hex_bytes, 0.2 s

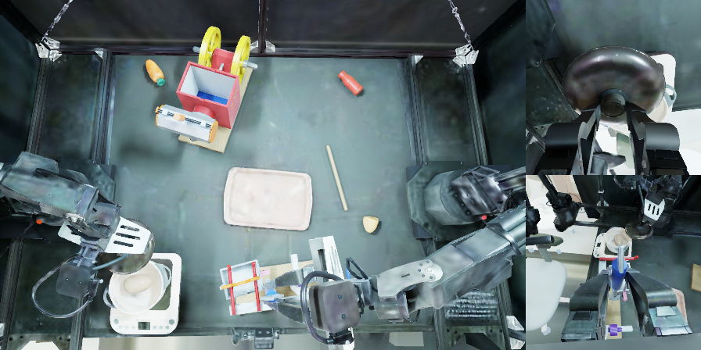R 31 523 -64, -87 47 -11, -14 -3 99, 15. L -261 696 6, -10 94 -32, 98 3 -21, 23. Camera 850, 4 97 22, 100 -4 0

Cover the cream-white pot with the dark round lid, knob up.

800800800800800800FFF6F384588A8077FA835FFF
